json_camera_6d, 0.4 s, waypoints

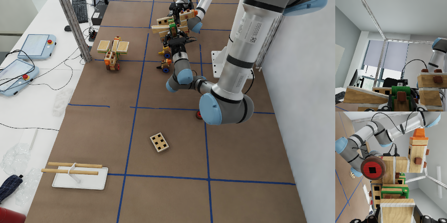R 21 -518 1222, -28 72 -63, -19 -69 -70, 63. L 30 -439 1134, -17 -92 35, 98 -21 -7, 32. Camera 1007, 0 -58 -82
{"right": {"position": [0.021, -0.518, 1.222], "rotation": [0.939, 0.078, -0.335, -0.193, -0.685, -0.702], "gripper": 0.063}, "left": {"position": [0.030, -0.439, 1.134], "rotation": [-0.138, -0.329, -0.934, 0.976, -0.206, -0.072], "gripper": 0.032}}

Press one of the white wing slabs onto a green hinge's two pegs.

{"right": {"position": [0.022, -0.511, 1.219], "rotation": [0.937, 0.056, -0.344, -0.210, -0.695, -0.687], "gripper": 0.024}, "left": {"position": [0.030, -0.438, 1.134], "rotation": [-0.141, -0.333, -0.932, 0.976, -0.205, -0.074], "gripper": 0.000}}
